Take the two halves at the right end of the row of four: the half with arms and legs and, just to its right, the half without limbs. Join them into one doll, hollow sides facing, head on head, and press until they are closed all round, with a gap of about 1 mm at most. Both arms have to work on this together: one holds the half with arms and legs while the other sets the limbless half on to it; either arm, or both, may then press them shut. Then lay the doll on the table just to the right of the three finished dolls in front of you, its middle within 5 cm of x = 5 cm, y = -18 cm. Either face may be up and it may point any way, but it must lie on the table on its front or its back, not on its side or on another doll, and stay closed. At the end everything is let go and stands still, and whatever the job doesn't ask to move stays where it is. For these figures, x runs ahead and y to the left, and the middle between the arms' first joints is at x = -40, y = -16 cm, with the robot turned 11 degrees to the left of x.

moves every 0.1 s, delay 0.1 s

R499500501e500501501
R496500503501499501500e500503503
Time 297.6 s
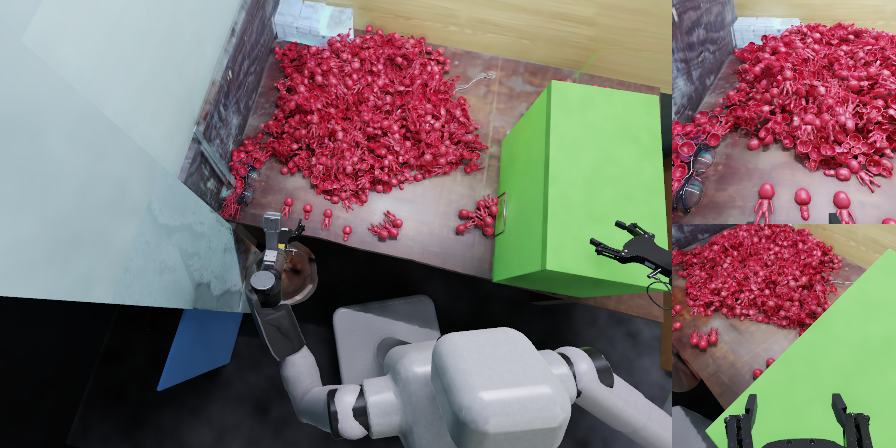C575 R654697297458561567585501553070e674704188 L462760322510558581599499489071e483750197

R492499506502498503500e501507506
R487498510503497505500e501510509
R483497513504497506500e501513512
R479496515505496507500e501516516
R474494516505495508500e502517519
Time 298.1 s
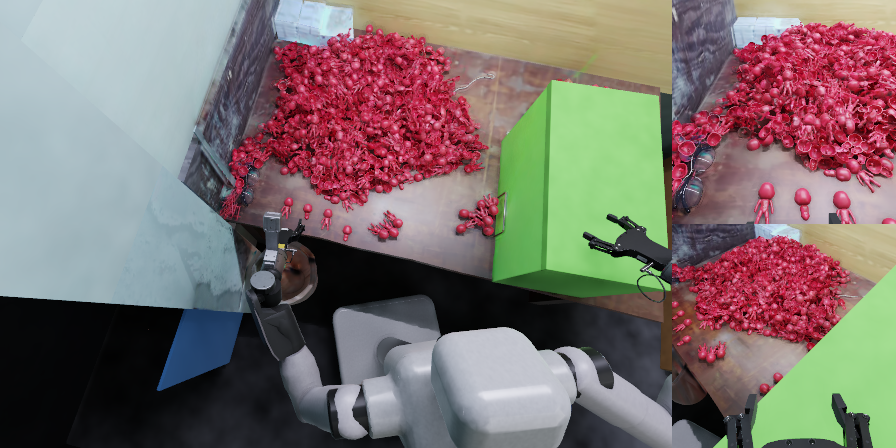C575 R648696302450553569583505556070e675709193 L462760322510558581599499489071e483750197

R469491518506494509500e502518523
R465488519506493509500e502518527
R461485519506492510500e502517531
R457482518506491509500e502516534
R454480516506490508500e501514536
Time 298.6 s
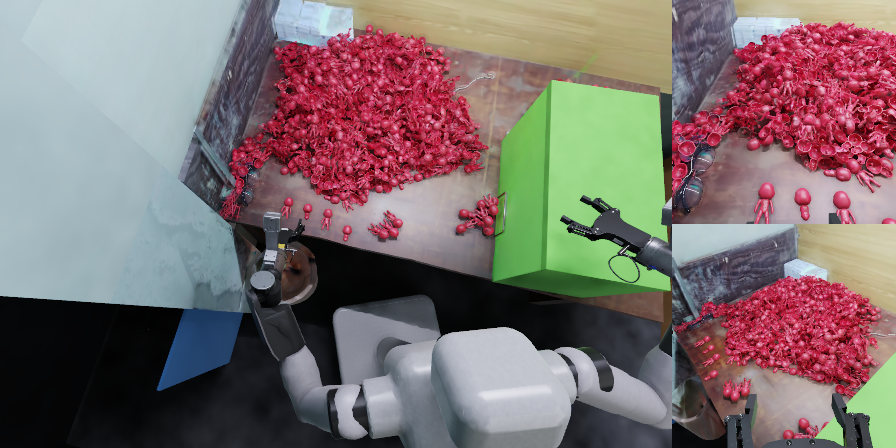C575 R632691311436538567575512565070e675716205 L462760322510558581599499489071e483750197

R451478514506490508500e501511538
R450476511506490507500e500508539
R449475507505489505500e500503541
R448475504505489504500e501499542
R448477501504490502500e501495541
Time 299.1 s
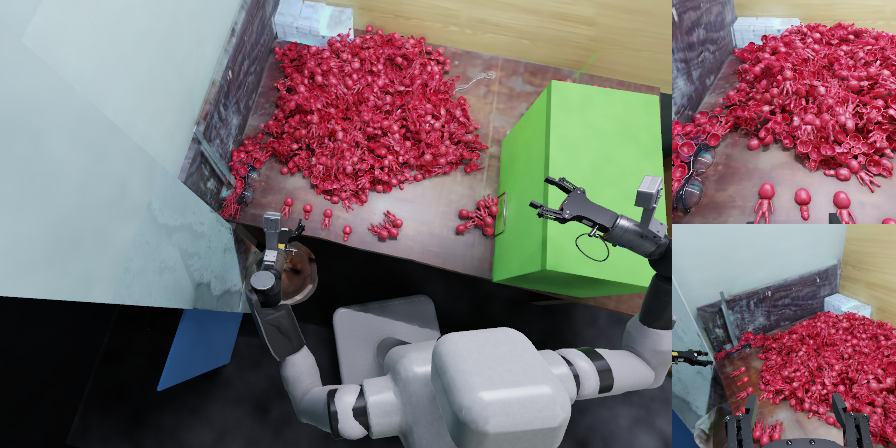C575 R608681317421524557561515578070e676720223 L462760322510558581599499489071e483750197

R449479497503490500500e501490540
R452481494503491498500e501486538
R456484493502493496500e501482535
R459488491502494495500e501479532
R464492491502495493500e501477528
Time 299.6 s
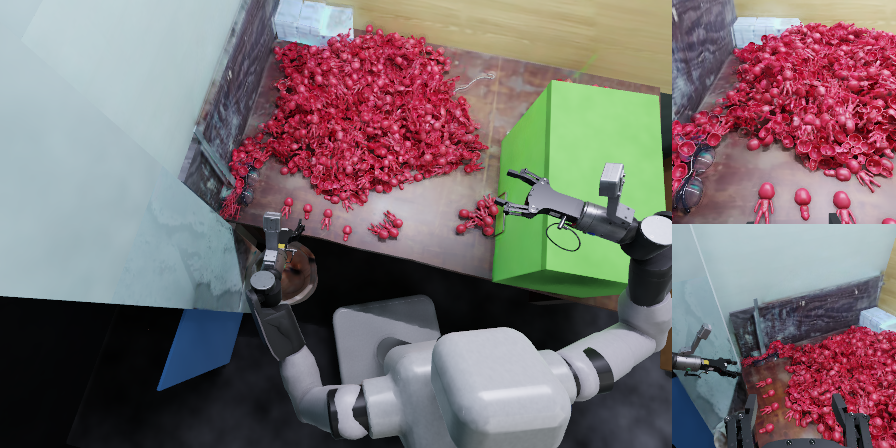C575 R585673315414524546550513586070e676714241 L462760322510558581599499489071e483750197

R469496491501496492500e502475524
R475499493501498491500e502473520
R480502494501500491500e502473516
R486504495501501491500e503474512
R491506497501503490500e503474508
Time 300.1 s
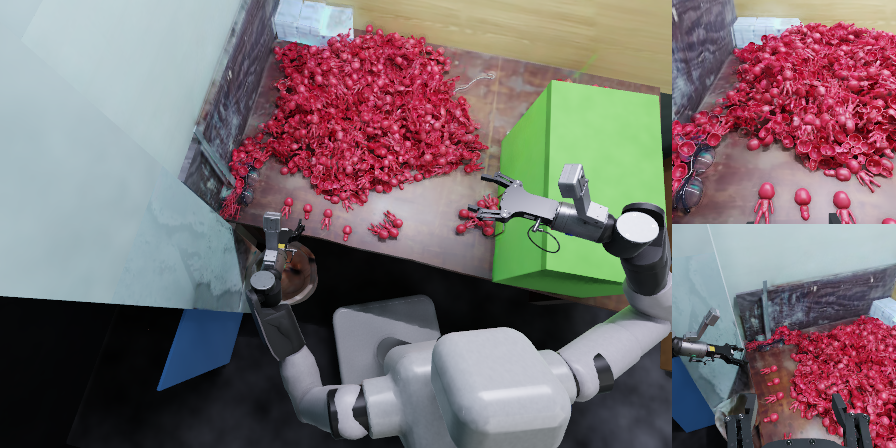C575 R571673312417536543548507588070e677702251 L462760322510558581599499489071e483750197

R496508499500504490500e503475505
R500508500500504491500e503477502
R504508502500505491500e504479500
R507508503500506492500e503481498
R508507503501506493500e503483496
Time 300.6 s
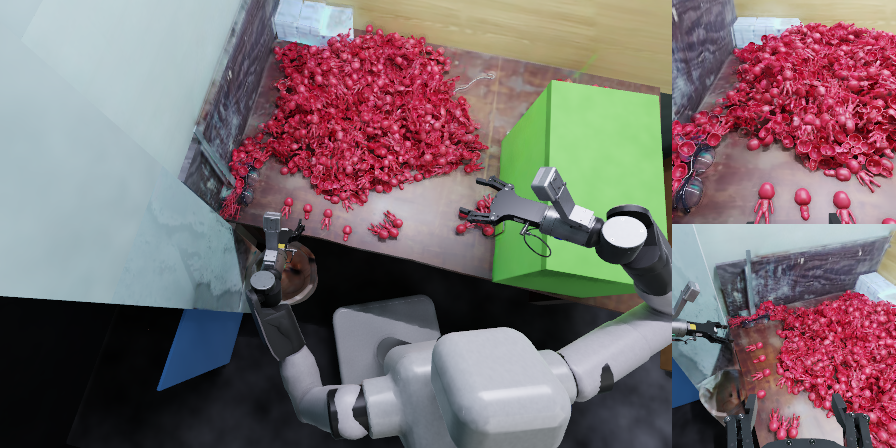C575 R571678313427549548555500583070e679691253 L462760322510558581599499489071e483750197

R510507503500506494500e503486495
R510506503500505494500e503488496
R510504503500505495500e502489496
R509503502500504496500e502492496
R508503502500503497500e502494496
